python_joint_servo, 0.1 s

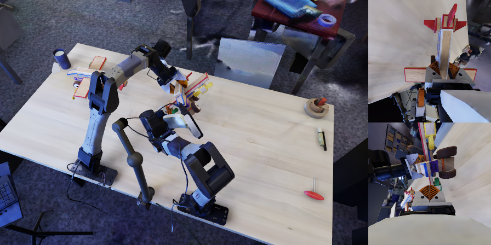R joints 58 83 44 6 44 80, 313 20 159, 91 15 -40, -23 -62 -75, 0. L joints -16 127 119 -62 32 -58, 459 6 148, 13 -59 -79, 54 -63 56, 31. Camera -246 -248 1037, 51 17 -85, 32 -95 0
right.servo_j([1.018, 1.442, 0.769, 0.103, 0.766, 1.399])
right.gripper.move(0.000)
left.servo_j([-0.282, 2.216, 2.085, -1.084, 0.563, -1.013])
left.gripper.move(0.031)

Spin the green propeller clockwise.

right.servo_j([0.978, 1.511, 0.781, 0.191, 0.727, 1.367])
left.gripper.move(0.000)
